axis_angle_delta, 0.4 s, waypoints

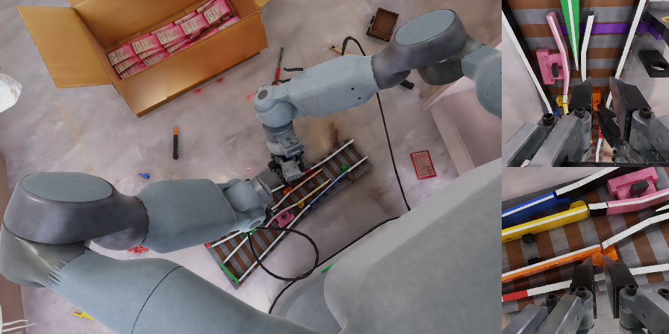R 266 -10 42, -51 11 -86, 19 98 1, 10. L 253 90 102, 1 -24 -97, 100 5 0, 16. Camera 151 199 1089, 21 -14 -97, -55 -84 0

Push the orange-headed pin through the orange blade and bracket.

right position: 0.0 0.0 -0.6; rotation: -0.24 -0.32 -0.92 0.6; gripper: 0.0
left gripper: 1.7
